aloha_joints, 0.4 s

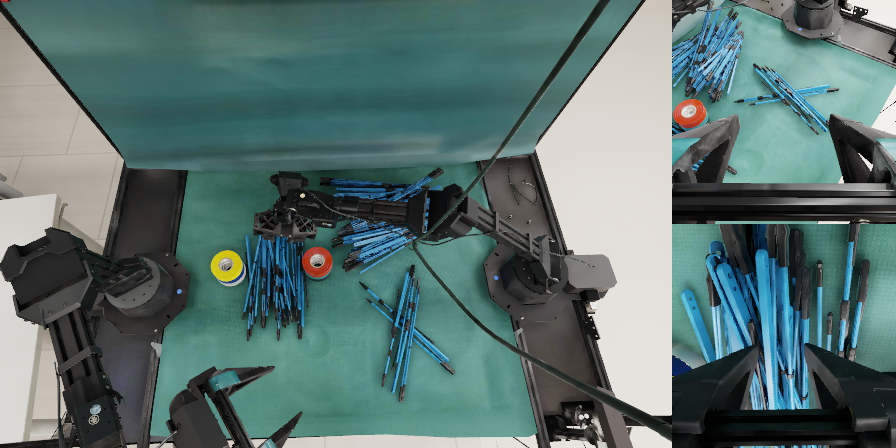R joints -13 54 -47 2 68 78, 125 144 46, 2 24 -97, -1 -97 -25, 30. L joints -60 12 -16 64 94 -88, -258 96 365, 49 -76 -43, -84 -55 1, 70. Camera -287 19 980, 43 -2 -90, -4 -100 0
[-1.051, 0.206, -0.281, 1.125, 1.638, -1.536, 1.00, -0.223, 0.941, -0.812, 0.036, 1.179, 1.357, 0.43]

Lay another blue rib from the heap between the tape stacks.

[-1.051, 0.206, -0.281, 1.125, 1.638, -1.536, 1.00, -0.210, 0.845, -0.765, 0.029, 1.265, 1.390, 0.45]
